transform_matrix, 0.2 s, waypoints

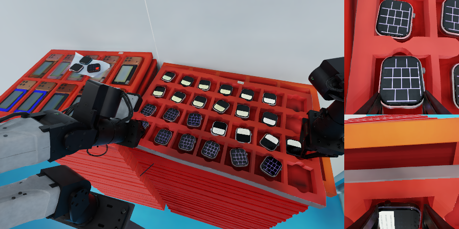R 284 -184 -11, -1 9 -100, -100 8 1, 44. L 223 270 36, 58 -4 -81, -6 -100 0, 39. Camera -19 30 465, 57 27 -77, 27 -95 -14
right matrix: -0.081 -0.997 -0.006 0.284 -0.992 0.080 0.094 -0.184 -0.093 0.013 -0.996 -0.011; gripper: 0.044
left matrix: 0.811 -0.064 0.581 0.223 -0.050 -0.998 -0.039 0.270 0.582 0.003 -0.813 0.036; gripper: 0.039

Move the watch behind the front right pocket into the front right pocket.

right matrix: -0.070 -0.998 -0.005 0.284 -0.994 0.070 0.087 -0.185 -0.087 0.011 -0.996 -0.011; gripper: 0.045
left gripper: 0.029
